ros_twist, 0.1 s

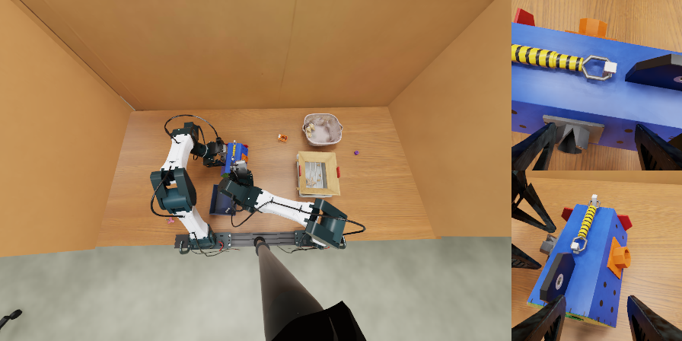R 296 100 147, 82 13 -56, 14 -99 -2, 51. L 371 187 118, 0 -63 -78, -100 -6 5, 61. Camera 19 35 896, 35 -1 -94, -2 -100 0

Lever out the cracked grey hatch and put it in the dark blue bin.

right_twist: {linear: {x: 0.000, y: 0.000, z: 0.000}, angular: {x: 0.00, y: 0.00, z: 0.00}}
right_gripper: {position: 0.051}
left_twist: {linear: {x: 0.003, y: 0.000, z: 0.004}, angular: {x: 0.01, y: -0.02, z: 0.03}}
left_gripper: {position: 0.062}
